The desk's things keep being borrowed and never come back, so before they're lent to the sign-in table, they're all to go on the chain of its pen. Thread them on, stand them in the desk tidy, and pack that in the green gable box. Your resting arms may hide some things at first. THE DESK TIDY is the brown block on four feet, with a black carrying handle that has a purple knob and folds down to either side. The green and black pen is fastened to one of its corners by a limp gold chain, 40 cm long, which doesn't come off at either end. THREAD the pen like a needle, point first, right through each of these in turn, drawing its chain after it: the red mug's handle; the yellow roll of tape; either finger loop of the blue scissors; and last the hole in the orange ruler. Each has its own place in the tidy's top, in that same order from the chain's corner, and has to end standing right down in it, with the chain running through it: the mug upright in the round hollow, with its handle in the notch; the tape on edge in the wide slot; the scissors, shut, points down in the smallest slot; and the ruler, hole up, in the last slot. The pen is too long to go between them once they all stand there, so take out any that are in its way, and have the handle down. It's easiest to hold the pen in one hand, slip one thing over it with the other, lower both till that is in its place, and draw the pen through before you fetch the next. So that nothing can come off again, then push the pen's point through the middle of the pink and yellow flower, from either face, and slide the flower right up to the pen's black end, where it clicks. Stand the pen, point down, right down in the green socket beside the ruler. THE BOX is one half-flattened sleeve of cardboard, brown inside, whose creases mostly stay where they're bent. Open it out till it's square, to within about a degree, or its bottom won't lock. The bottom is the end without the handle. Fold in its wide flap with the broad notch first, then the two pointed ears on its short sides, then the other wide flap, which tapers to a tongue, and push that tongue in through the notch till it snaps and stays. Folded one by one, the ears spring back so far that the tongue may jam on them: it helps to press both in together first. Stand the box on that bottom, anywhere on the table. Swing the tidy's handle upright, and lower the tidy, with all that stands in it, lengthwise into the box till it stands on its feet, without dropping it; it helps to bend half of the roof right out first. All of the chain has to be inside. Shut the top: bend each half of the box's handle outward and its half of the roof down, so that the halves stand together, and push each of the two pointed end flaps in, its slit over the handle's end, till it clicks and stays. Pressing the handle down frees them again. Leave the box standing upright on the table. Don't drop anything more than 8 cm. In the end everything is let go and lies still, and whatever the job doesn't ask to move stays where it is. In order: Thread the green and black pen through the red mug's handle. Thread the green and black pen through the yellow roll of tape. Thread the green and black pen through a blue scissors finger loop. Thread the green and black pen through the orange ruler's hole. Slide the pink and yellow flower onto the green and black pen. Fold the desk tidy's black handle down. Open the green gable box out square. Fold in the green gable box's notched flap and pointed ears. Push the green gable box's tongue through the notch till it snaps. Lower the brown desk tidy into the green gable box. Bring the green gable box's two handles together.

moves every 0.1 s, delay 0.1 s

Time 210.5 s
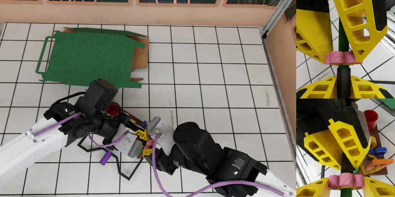C563 R506664298435566538557508582033 L504668301580557482455538420013

R509519500497502493490 L505482490498505491490
R509519500497502493490 L505482490499505492490
R509519499497502493490 L505483491499505492490
R508519498498501493490 L504485491500505493490
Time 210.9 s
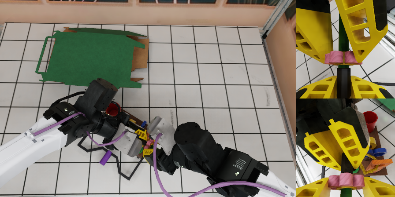C563 R506663298435565538557509582033 L504667301581556481455537419013

R508520498497501492490 L504485491500505493490
R509520499497501492490 L504485491500505493490
R509520499497502492490 L504485491500505493490
R508520499498501492490 L504486491500505493490
R508520499498501492490 L504486491500505493490
R508517499498501494490 L504486491500505493490
R506513498499501496490 L504486491500505493490
R505510497500500497490 L504486491500505493490
R503508496500500498490 L504486491500505493490
R502506496501500500490 L504487491500505494490
R500504496501499501490 L503488491500505494490
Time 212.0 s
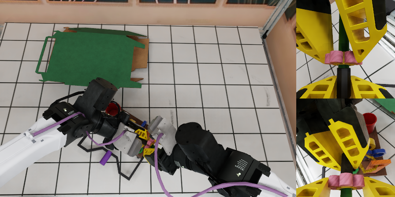C563 R506662297434564539557509582033 L504666301582554481456538419013

R499503496501498502490 L503491492500505495490
R497502496502498502490 L503493493499504496490
R496505497 L502495493499504497490
R494506498 L502497493498504497490
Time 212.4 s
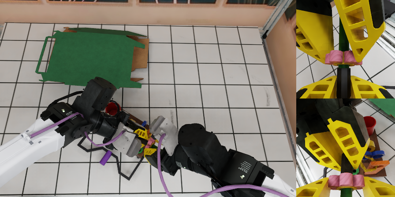C563 R506660297433562540557509581034 L504664301583553481456541420013

R493507499 L502497493498504498490
R492507500 L502497493498504498490
R492507500 L502497493498504498490
R492505500501498501490 L502497493498504498490
R492504500502498502490 L502497493498504498490
R492504500502498502490 L502497493498504498490
R492504500502498502490 L502497493498504498490
R492504500501498502490 L502497493498504498490
R492504500501498502490 L502497493498504498490
R492504500502498502490 L502497493497503498490
R492504500502497502490 L502497493497503498490
R492504500501497502490 L502497493498503498490
R492504499501497502490 L502497493498503498490
R493504500502498502490 L502497493498504498490
R493504500502498502490 L502497493498504498490
R492504500505497501490 L503497493498504498490
R491504500508497501490 L504496492497503498490
R491505501511497500490 L504496492497503498490
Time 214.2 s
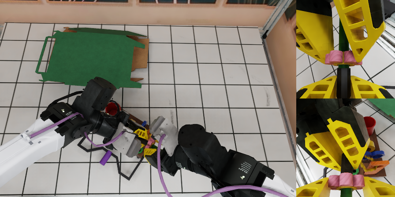C563 R506660297433562541558509581034 L504664301583553481456541420013

R490506501513496500490 L505495491497503498490
R489506502512495498490 L506494491497503498490
R489505502511495496490 L507494491496502498490
R489505503507495495490 L507493491495502498490
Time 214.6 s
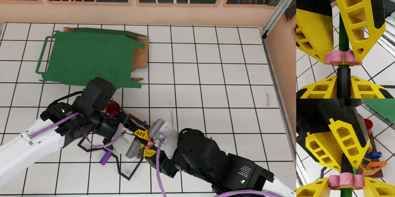C563 R506660297435561545559503581034 L504664300583553481455543422013

R489505503503495495490 L508493490495502498490
R488505503498495496490 L508493490495502498490
R488504503494496498490 L508492490495502498490
R489504502493497502490 L508493490496503498490
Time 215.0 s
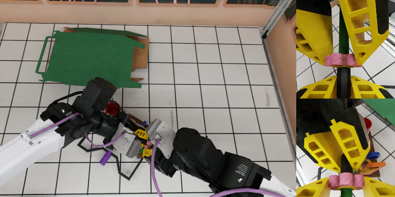C563 R506660297437564545558500581034 L504664301583553481455542421013

R488504500493497506490 L508493490497503498490
R488504500496497509490 L508493490497504498490
R488504500498497509490 L508492490497504497490
R488504500500497508490 L508492490498504497490
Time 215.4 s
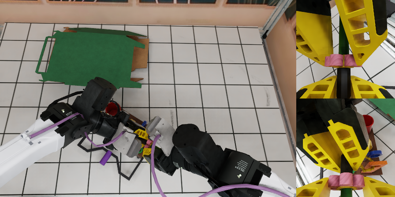C563 R506660297437566542558504581034 L504664301583553481456541420013

R488504500500497507490 L508493490498504497490
R488504501500497506490 L508493490498504498490
R488504500500496506490 L508493490498504498490
R488505500500496506490 L508493490498504498490
